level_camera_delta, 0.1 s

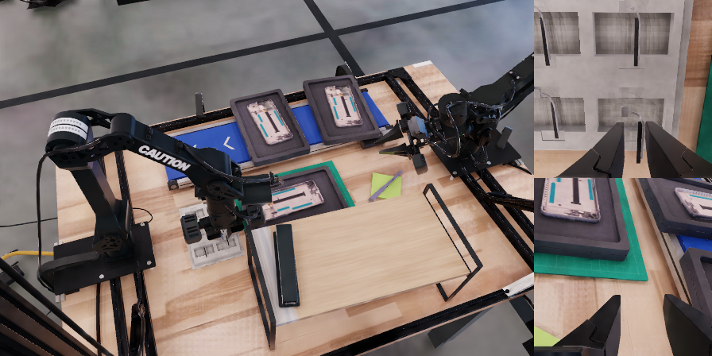R 290 793 692, -89 45 0, -15 -30 94, 23. L -97 849 466, -1 100 0, 95 1 30, 10. Camera 894, 0 80 60, 100 0 0

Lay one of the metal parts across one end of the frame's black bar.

R500500500500500500499 L502499501500500500490
